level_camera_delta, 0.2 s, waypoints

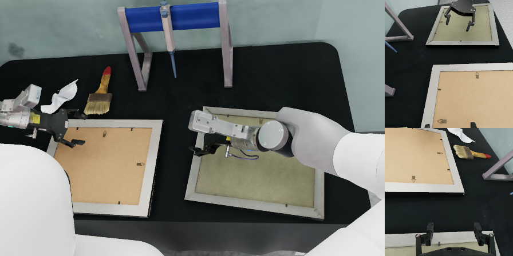R -94 773 440, -75 52 40, 27 -30 91, 68. L -419 762 478, 73 68 11, 2 14 -99, 68. Camera 875, -12 85 51, 99 14 0

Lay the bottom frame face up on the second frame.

R528499495509488490501 L536497491509518506501
